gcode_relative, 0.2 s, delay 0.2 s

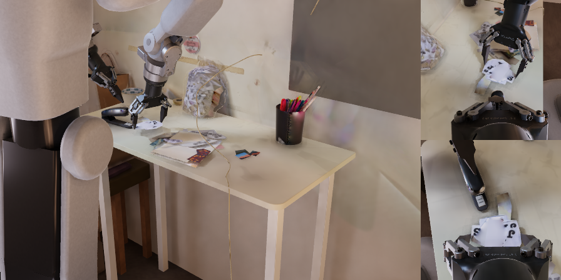R 428 -1 24, 19 31 -93, 86 -52 0, 91. L 448 100 84, -2 -64 -76, -100 4 0, 0. Camera -837 -779 596, 84 38 -39, 41 -91 0

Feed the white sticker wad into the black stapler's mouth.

T1 G91 G1 X3.9 Y20.6 Z-1.2 A0.0 B0.0 C0.0 S50.4
T2 G91 G1 X-0.5 Y0.7 Z-2.9
